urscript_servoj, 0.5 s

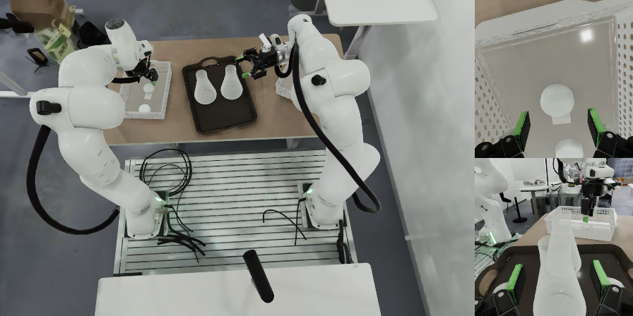R joints 42 31 -37 -110 94 76 -136, 520 -50 160, -27 96 -7, 96 27 0, 76. L joints -31 7 30 -125 -5 132 19, 546 392 55, 1 -1 -100, -25 -97 0, 71. Camera -279 -14 1143, 36 -1 -93, -5 -100 -1
servoj([0.7343, 0.5365, -0.6375, -1.9146, 1.6411, 1.3307, -2.3695]) # right
rq_move(19) # right
servoj([-0.5438, 0.1247, 0.5231, -2.1827, -0.0923, 2.3068, 0.3274]) # left
rq_move(34) # left

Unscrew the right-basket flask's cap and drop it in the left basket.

servoj([0.6720, 0.4895, -0.6635, -1.8880, 1.5751, 1.2675, -2.3194]) # right
rq_move(18) # right
servoj([-0.5527, -0.0039, 0.5226, -2.0763, 0.0026, 2.0845, 0.2576]) # left
rq_move(32) # left
